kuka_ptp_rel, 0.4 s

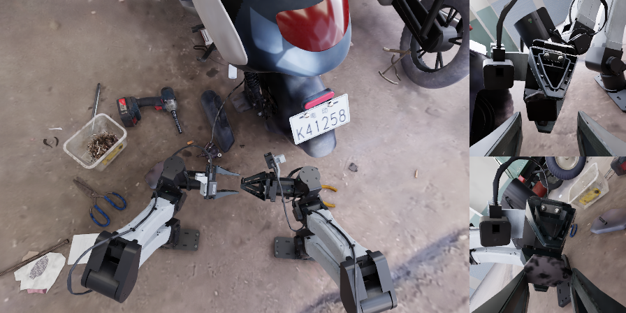R joints 20 50 10 39 -70 49, 145 -11 207, 1 100 -1, 64 -1 -77, 40. L joints -16 50 9 41 74 27, 144 21 209, 0 -100 0, -89 0 -46, 50. Camera -149 18 952, 46 1 -89, 7 -100 2

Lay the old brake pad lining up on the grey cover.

R: PTP_REL {A1 0.00, A2 -0.02, A3 0.01, A4 -0.14, A5 -0.01, A6 -0.09}
R: GRIP(33.8)
L: PTP_REL {A1 -1.16, A2 0.82, A3 0.84, A4 -0.97, A5 -1.18, A6 0.19}
L: GRIP(50.5)
